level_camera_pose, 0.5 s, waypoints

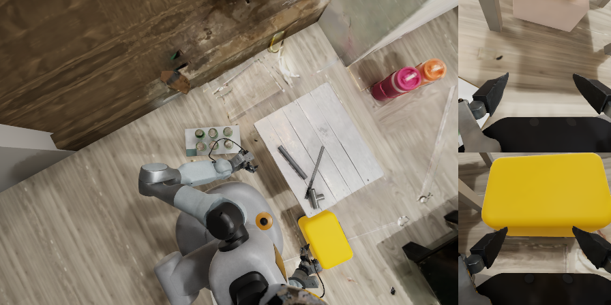R 453 1275 -485, 56 76 32, 43 6 -90, 92. L 144 1351 26, 61 77 19, 52 -21 -83, 92. Camera 1501, 0 100 5, 100 0 0
R613819129556576532543506410092 L536838256561577519552479417092

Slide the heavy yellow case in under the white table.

R611823127554578531542507410092
